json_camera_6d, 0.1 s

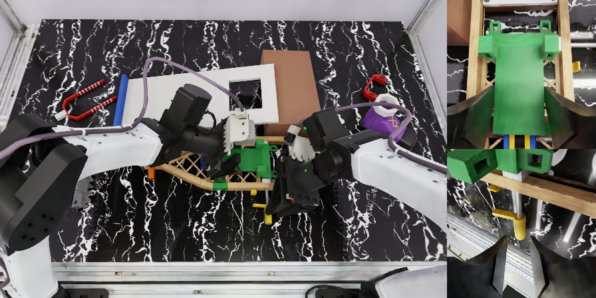R 112 126 704, -53 41 75, 85 26 46, 26. L 33 21 759, 84 23 50, 1 90 -43, 58. Camera 724, 1 -45 -89
{"right": {"position": [0.112, 0.126, 0.704], "rotation": [0.008, -0.875, 0.484, 0.849, 0.261, 0.459], "gripper": 0.026}, "left": {"position": [0.033, 0.021, 0.759], "rotation": [0.547, -0.360, -0.756, 0.006, 0.904, -0.427], "gripper": 0.058}}

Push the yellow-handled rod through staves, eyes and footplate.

{"right": {"position": [0.112, 0.126, 0.704], "rotation": [0.008, -0.875, 0.485, 0.848, 0.262, 0.460], "gripper": 0.025}, "left": {"position": [0.028, 0.016, 0.754], "rotation": [0.561, -0.360, -0.746, 0.028, 0.908, -0.417], "gripper": 0.045}}
